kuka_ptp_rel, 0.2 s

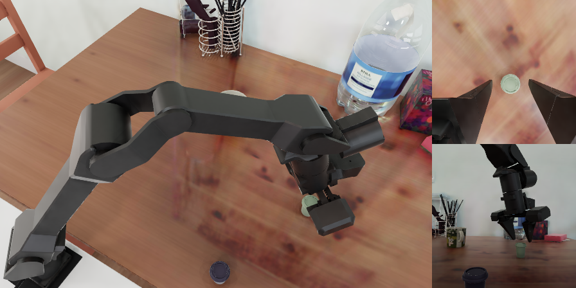R joints -48 129 106 -49 0 -2, 341 -379 62, 21 -23 -95, -72 -69 1, 58. Camera -17 -358 616, 54 30 -79, 48 -88 0

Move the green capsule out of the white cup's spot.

PTP_REL {A1 -0.03, A2 -0.01, A3 -1.61, A4 1.77, A5 0.01, A6 -0.01}
GRIP(51.8)
